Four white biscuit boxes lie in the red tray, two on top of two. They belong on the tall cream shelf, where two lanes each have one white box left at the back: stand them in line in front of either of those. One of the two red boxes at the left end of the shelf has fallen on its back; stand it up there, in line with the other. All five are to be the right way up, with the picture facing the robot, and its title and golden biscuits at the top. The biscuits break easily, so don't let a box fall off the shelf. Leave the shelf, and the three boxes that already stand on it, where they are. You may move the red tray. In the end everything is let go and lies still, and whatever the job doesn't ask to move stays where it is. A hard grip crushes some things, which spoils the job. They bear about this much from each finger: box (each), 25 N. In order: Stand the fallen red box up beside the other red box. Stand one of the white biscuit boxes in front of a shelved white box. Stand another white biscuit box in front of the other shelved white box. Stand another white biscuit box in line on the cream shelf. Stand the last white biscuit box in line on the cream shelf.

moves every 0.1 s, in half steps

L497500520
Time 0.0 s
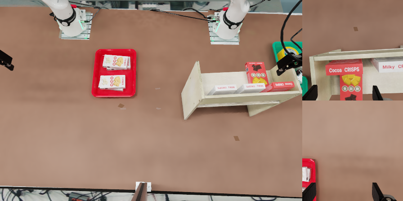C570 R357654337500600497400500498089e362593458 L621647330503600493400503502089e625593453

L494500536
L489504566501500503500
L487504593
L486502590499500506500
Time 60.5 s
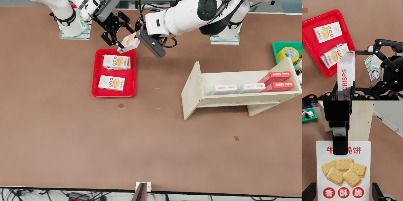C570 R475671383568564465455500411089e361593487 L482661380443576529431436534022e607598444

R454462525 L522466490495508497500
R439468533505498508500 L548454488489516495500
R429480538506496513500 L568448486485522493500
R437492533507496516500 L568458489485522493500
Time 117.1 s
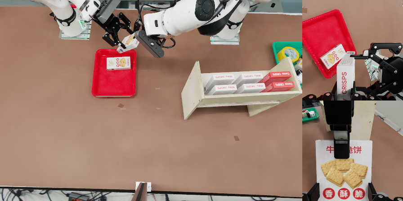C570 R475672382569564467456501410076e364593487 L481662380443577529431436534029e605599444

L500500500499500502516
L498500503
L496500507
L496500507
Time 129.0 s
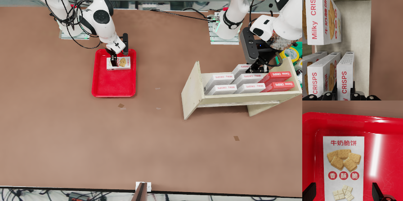C570 R444746404501600501507501400089e379596453 L595664345499600496495504600021e624592464

R496496500
R496496500
R496496500
R494498501
R496498502
R495500504
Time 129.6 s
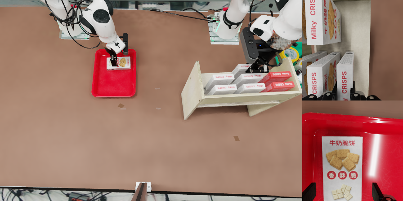C570 R444745403501600500507500400089e379596453 L595664345500600497495503600021e624592464

R494502506
R494502506
R495502504
hold
hold
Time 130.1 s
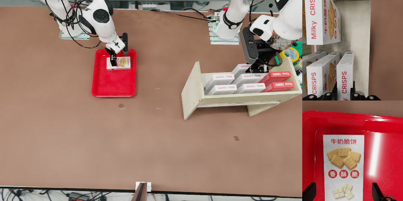C570 R444745404500600500507500400089e379595454 L595664345500600497495503600021e624592464

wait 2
L500500500500500500508
L500500500500500500508
L500500500499500502507
hold
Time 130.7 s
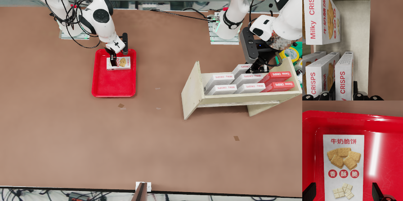C570 R444745404500600500507500400089e379595454 L595664346500600497495503600029e624592464

hold
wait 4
L499502497
R505510503 L499498497
R511520505 L499494497
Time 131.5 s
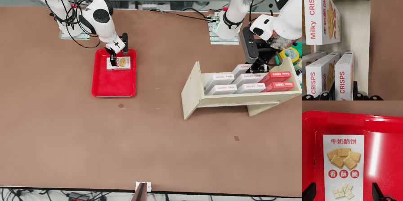C570 R444745404500600500507500400089e379596453 L595664345499600496494504600029e624592464

R515534507 L499486497
R518550509 L499480497
R521562508 L499462497
R522568507505498496500 L499446497
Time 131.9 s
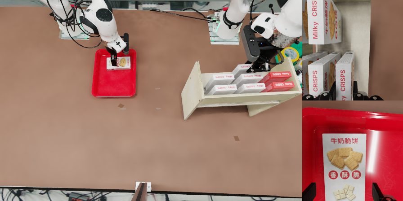C570 R443748405497600497507498400089e380596451 L595662345499600495494505600029e624592465

R523558505506498494500 L499450497
R523552500506500494500 L501450498
R525542497506498494500 L501456498
R528538494504498493500 L499460497
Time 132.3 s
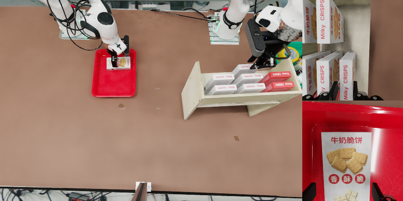C570 R443753406497600499506499400089e381598446 L595655345499600494494506600029e624591466

R528534494504498493500 L499462497
R527532495504498493500 L499470497
R525532497504498493500 L500474496
R525532497504498493500 L500476496
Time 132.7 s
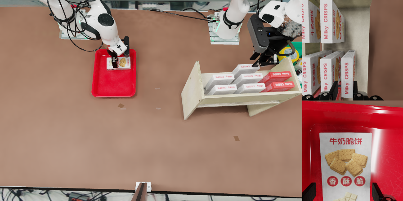C570 R443754406497600499506499400089e382599444 L595651346499600494494506600029e624591466

R524532496504498493500 L500476496
R524534496504498493500 L500474496
R524532496504498493500 L499478494
R525528497504498493500 L499484494
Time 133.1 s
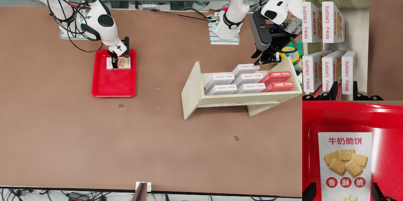C570 R443756406498600499506499400089e382600443 L595649346498600494494506600029e624591466

R525526497503498495500 L500490493
R525524497503498495500 L500494493506502499500
R524524496503498495500 L500496493506502499500
R524524496503498495500 L498496492
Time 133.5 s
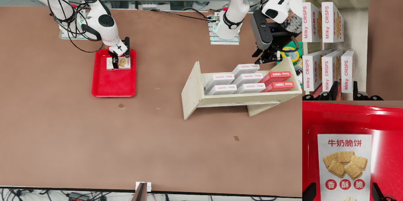C570 R444756405498600498507498400089e382600442 L595648346499600495494505600029e624592465

R520524498505500496500 L499500490
R512522503505500496500 L498502492
R508516505 L499502494
R502508504
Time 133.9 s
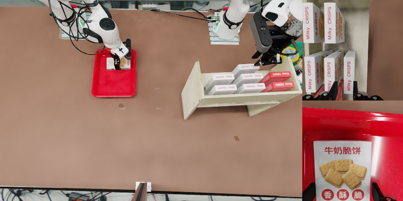C570 R447759405500600501507501400089e383602438 L595648345499600496494504600029e624592463

hold
R496494500 L502498504
R497492498 L502498504
R496492500 L502498504
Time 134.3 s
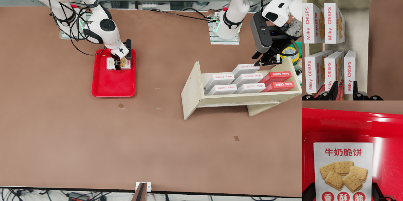C570 R447760405500600501507501400089e384603437 L595648344499600496495503600029e624592462

R496492500 L502498504
R494492499 L502498504
R494492499 L502498504
R494492499 L502498504
R496492500 L502498504
R494494501 L502500504
R493496503 L502500504
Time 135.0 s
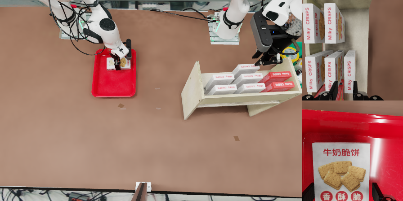C570 R447759405501600500507500400089e383603438 L595647345499600496495504600029e624592462

R492498505 L502502504
R494500506 L501504503
R494500506 L501504503
R496500502 L501504503
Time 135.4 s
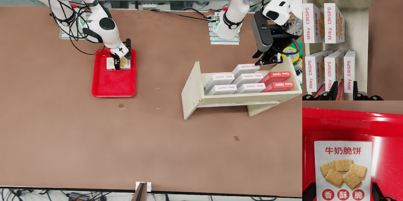C570 R446759405500600500507500400089e383602438 L595647345499600496495504600029e624592463

L501504503
L501504503
hold
hold
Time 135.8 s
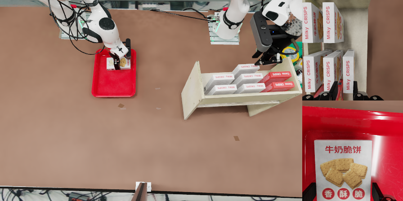C570 R446759405500600500507500400089e383602438 L595648345499600497495503600029e624592463

hold
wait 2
L499500497
L498500496
R502500501500500500486 L498500496
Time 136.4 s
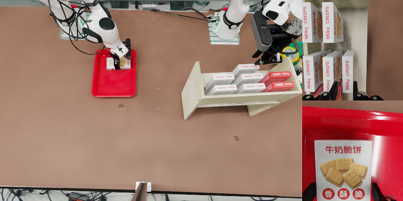C570 R446759405500600500507500400089e383602439 L595648346499600497495503600029e624592463

R502500501500500500486 L499500497
R500500500500500500487 L499500497
R500502500 L499500497
R499504502
R499504502
R499504502
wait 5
R501486498
R501470498
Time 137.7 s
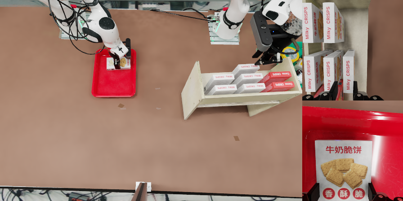C570 R446758405500600500507500400076e383602440 L595648345499600496495504600029e624592463

R504442498
R503416495
R506396487
R506384483496496502500
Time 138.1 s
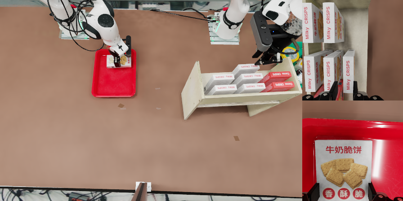C570 R448750405501600502505502400076e381598446 L595648345499600496495504600029e624592463

R507394481493496503500
R509406482494494501500
R508436486
R507462493
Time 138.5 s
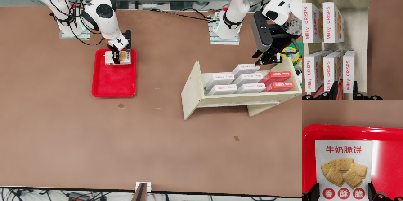C570 R448738403500600499506499400076e379594458 L595648345499600496495504600029e624592463

R506480494
R507488497
R507490500
R507490500
